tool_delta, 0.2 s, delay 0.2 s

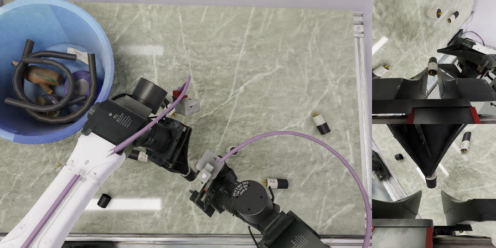R 49 575 -85, -69 65 33, 58 21 79, 56. L 5 555 -44, 64 71 -29, 65 -70 -30, 26. Camera 701, 3 99 10, 100 -3 0

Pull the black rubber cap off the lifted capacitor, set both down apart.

R520496500502509498501 L497519494491497495474
